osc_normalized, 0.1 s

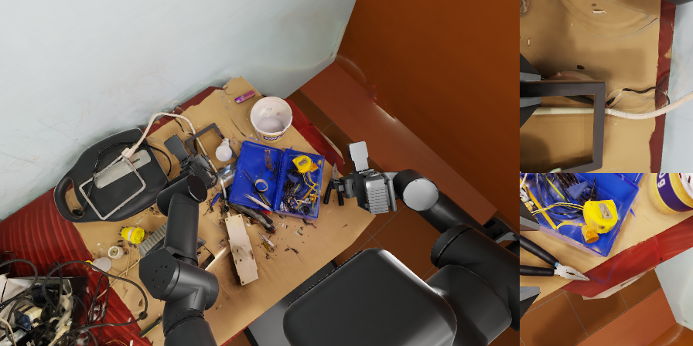R 281 -306 137, 41 -15 -90, -33 -95 0, 55. L 629 43 45, 55 -16 -82, 1 -98 20, 17. Camera 204 56 1033, 25 -17 -95, -55 -84 0

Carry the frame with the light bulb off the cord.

[0.000, 0.000, 0.000, 0.000, 0.000, 0.000, -0.04, 0.010, 0.015, 0.006, -0.009, -0.003, 0.016, 1.00]
